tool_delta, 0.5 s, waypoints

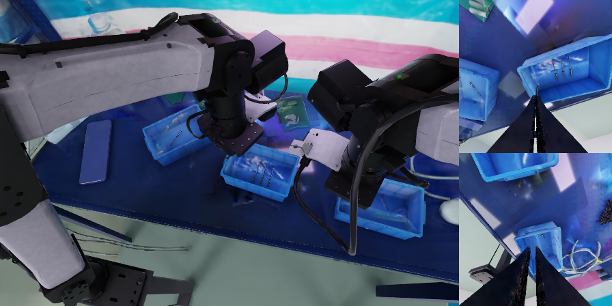R 158 458 160, 9 100 2, 56 -7 82, 11. L -44 469 249, -3 100 -2, 73 1 -68, 3. Camera 550, -10 88 46, 99 11 0

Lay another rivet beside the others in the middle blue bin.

R476526524491512436499 L513520510499502459497
